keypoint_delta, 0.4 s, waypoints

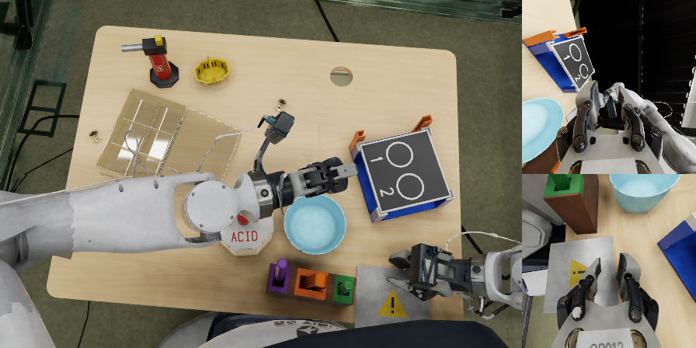R 249 1006 110, -82 56 11, 19 8 98, 28. L 144 828 257, 93 20 32, 24 -96 -12, 31. Camera 1030, 0 96 29, 100 0 0

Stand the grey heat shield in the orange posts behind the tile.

R498501489498499493499500502 L500500500501496500499505501
